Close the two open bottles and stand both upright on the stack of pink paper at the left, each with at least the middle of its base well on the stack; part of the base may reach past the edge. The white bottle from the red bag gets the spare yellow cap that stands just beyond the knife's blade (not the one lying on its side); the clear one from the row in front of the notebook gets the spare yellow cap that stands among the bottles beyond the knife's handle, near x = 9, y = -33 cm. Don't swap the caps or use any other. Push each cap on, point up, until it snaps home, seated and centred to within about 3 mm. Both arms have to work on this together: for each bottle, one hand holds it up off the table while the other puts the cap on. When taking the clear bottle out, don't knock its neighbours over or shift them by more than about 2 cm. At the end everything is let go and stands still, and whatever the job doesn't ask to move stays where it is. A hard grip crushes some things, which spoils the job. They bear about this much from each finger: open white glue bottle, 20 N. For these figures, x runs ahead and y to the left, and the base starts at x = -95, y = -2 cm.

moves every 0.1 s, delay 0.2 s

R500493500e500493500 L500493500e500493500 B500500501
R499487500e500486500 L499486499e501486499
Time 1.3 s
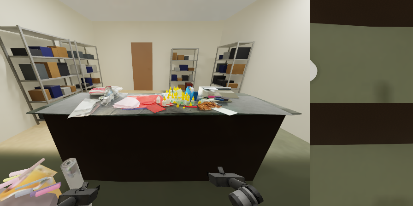C521 R601676376502567574600499499086e606636253 L397691362498568574600500503087e395639237 E500521

R499483500e500482500 L499483499e501482499
R499483500e500482500 L500483500e500482500
R500483500e500482500 L499483500e500483500
R500482500e500483500 L499483500e501483500
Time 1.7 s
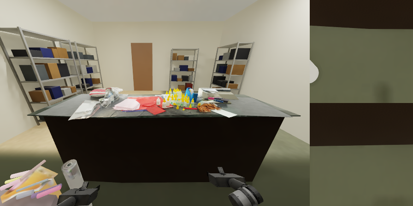C521 R603678376502567574600499498086e608638252 L399692362498568574600500503087e397641237 E500521

R500482500e500482500 L500483500e501483500
R500483500e500482500 L500483499e501482499
R499483500e500482500 L499483499e500482499
R499483500e500483500 L499482500e500483500
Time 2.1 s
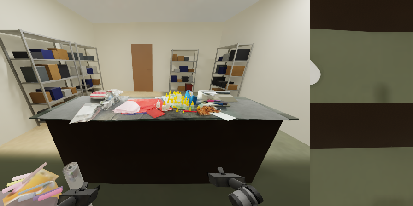C521 R603676377502567574600499499086e608636254 L399690362497568574600500503087e397639237 E500521

R500482500e500483500 L499482500e501483500
R500482500e500482500 L499483500e501482499
R500483500e500482500 L500483499e500482499
R500483500e500483500 L500483499e500483499
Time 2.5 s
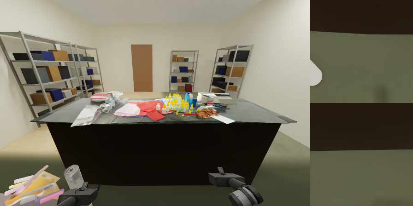C521 R603675373502567574600499498086e607636250 L399689359498568574600501503087e396639235 E500521

R500482500e500483500 L499483500e501483500
R500483500e500482500 L499483500e501482500
R500483500e500482500 L499483499e500482499
R499484500e500485500 L500485499e500485499
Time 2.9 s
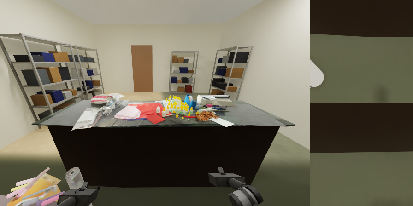C521 R605673374502567574600499498086e609634251 L401687361498568574600501502087e398637236 E500521

R499492500e500492500 L499492500e501492500
R500498500e500497500 L499498500e501497500
Re500499500 Le500499500
Re500499500 Le500499500
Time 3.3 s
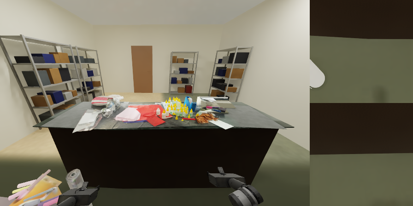C521 R602673375502567574600499498086e606633251 L397687362498568574600501502087e394637238 E500521

Re500499500 Le501499500
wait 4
R503498501e502499500
R512494504502502499500e506499500
R524487507505504499500e512498499
R536480510507506498500e520496498
R546473512509507497500e526494498
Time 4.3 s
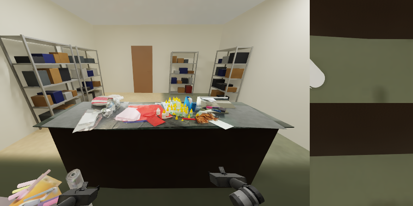C521 R606671376505565576600498495086e609633251 L397687362498568574600500502087e394637238 E500521

R555464513511507497500e531492497
R559456512513507497500e535489496
R562447511515507496500e539485494
R562438509516506496500e542481493
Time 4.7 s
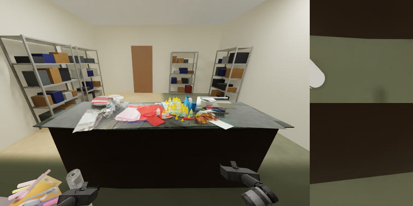C521 R629656382516551584599497483086e621629250 L397687362498568574600500502087e394637238 E500521

R559430507517504496500e543477492
R554423504517502495500e544472490
R548418499517499495500e545466487
R538416495516497495500e543462485
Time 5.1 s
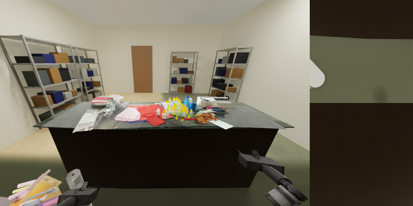C521 R655626385524527593597497475086e639619246 L397687362498568574600500502087e394637238 E500521

R528415492515495494500e541457483
R517417488513492494500e538452481
R507422485509490493500e534448479
R498430483506489494500e528446479
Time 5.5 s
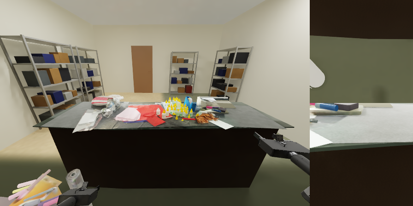C521 R667589382517503598598496483086e657601239 L397687362498568574600500502087e394637238 E500521

R491439480502488494500e522443477
R485449478498488493500e517441476
R482458476495489495500e510441476
R481470475492490494500e504443476
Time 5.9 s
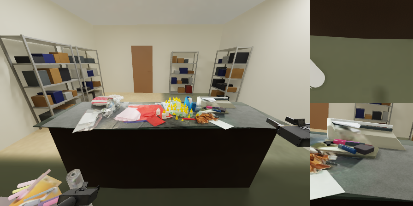C521 R663562374499498600599489501086e667577230 L397687362498568574600500502087e394637238 E500521

R482479475490492493500e498444477
R484487474488495496500e493446478
R488493473486497496500e489448478
R492498472485499495500e485451480
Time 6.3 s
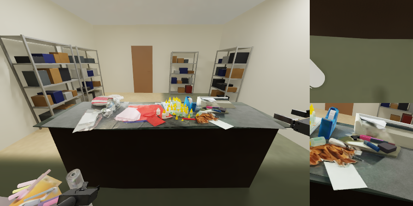C521 R654553363487514598598485515086e667553220 L397687362498568574600500502087e394637238 E500521

R495502472484502496500e482455481
R499504472485504497500e480460483
R501505473486505497500e479464485
R504505475488506497500e479469487
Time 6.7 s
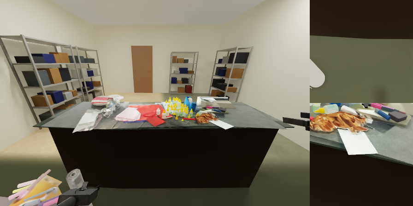C521 R652553351489537592597484518086e660534212 L397687362498568574600500502087e394637238 E500521

R505504477490506497500e481474489
R505503480491506498500e483479492
R505502484493505498500e486484494
R504502489495503498500e490488496
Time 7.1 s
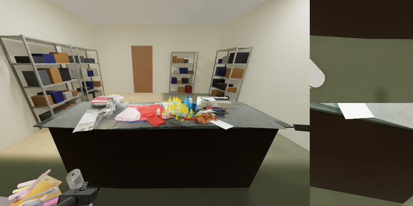C521 R653556341499552586598484511086e652523207 L397687362498568574600500502087e394637238 E500521

R502501493497502499500e494493498
R501500497e498498499
hold
hold
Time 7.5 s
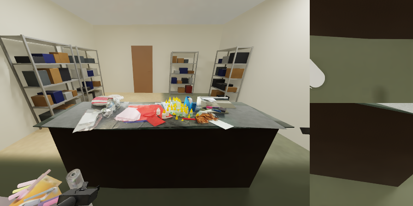C521 R654556337502556583598483509086e649519206 L397687362498568574600500502087e394636238 E500521

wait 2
L499498501e498499500
L495495504502501500500e493499500
L491490508505502501500e487498500
L487484512506502502500e481496500
L483478515508503502500e474494502
